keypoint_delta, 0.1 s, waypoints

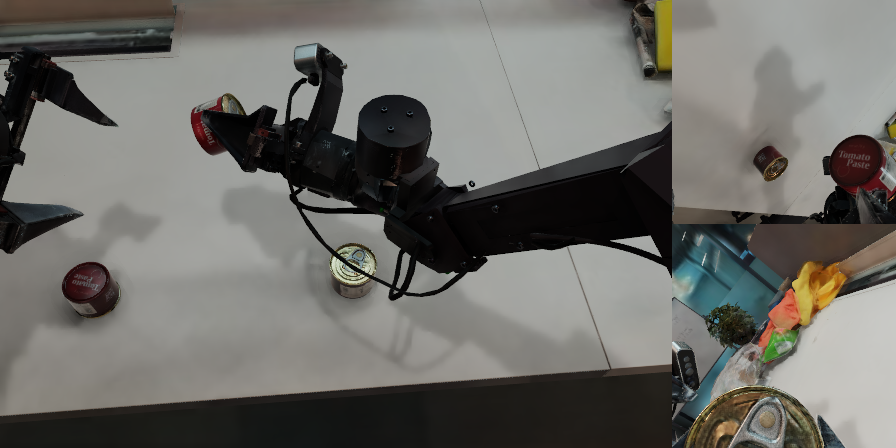R -111 428 413, -89 -1 45, 28 77 58, 52. L -232 421 351, 50 76 41, 40 -62 67, 87. Camera 609, 0 83 56, 100 0 0

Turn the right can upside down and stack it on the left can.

R475495509522457514494446498 L494486513515467507561476484
